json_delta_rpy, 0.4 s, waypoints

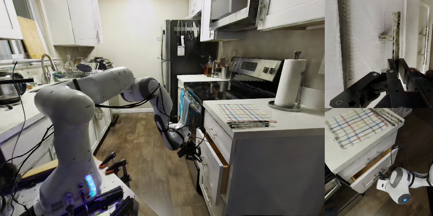R 691 -129 -354, 36 -59 -73, -54 50 -67, 12. Camera -127 -564 367, 68 65 -35, 69 -73 -2

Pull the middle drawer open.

{"arm": {"position": {"x": -129.3, "y": 120.8, "z": -1.6}, "rotation": {"roll": 1.6, "pitch": 1.2, "yaw": -0.2}, "grip": 0.00}}
